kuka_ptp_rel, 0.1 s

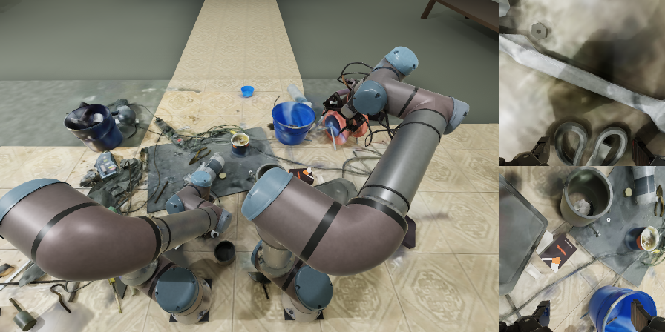R joints 50 -94 87 -89 -67 4, 523 -335 416, 33 22 -92, 60 70 39, 87. L joints 62 -93 145 -123 -87 -170, 270 227 5, -27 21 -94, -61 -79 0, 88. Camera -124 -8 948, 63 -1 -77, -1 -100 0

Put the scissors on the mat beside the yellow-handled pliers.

L: GRIP(87.5)
